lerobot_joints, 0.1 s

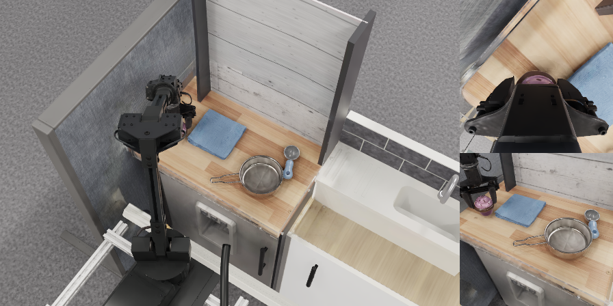R joints 33 20 16 2 51 -15, 284 183 38, 3 2 -100, 72 -70 1, 51. Camera -249 -329 1107, 43 29 -86, 55 -84 -1
{"j1.pos": 32.5, "j2.pos": 19.8, "j3.pos": 16.4, "j4.pos": 1.9, "j5.pos": 50.6, "j6.pos": -15.0, "grip.pos": 91}

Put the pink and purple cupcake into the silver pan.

{"j1.pos": 31.9, "j2.pos": 17.8, "j3.pos": 16.2, "j4.pos": 1.8, "j5.pos": 52.7, "j6.pos": -14.4, "grip.pos": 71}
